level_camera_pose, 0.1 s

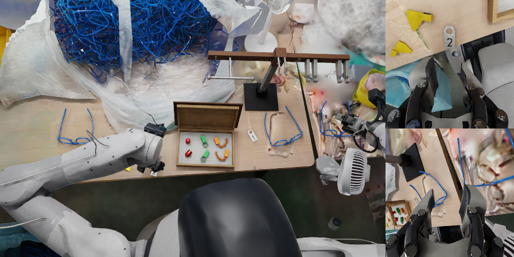R 509 1002 393, -24 76 60, 81 50 -31, 40. L -135 1059 241, 0 100 -1, 96 -1 -29, 35. Camera 1144, 0 94 34, 100 0 0
R627751348476576560581550469040 L466765310500600499596499471035

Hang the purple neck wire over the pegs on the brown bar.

R634754349479582553587541472040 L466766309500600498596499470036
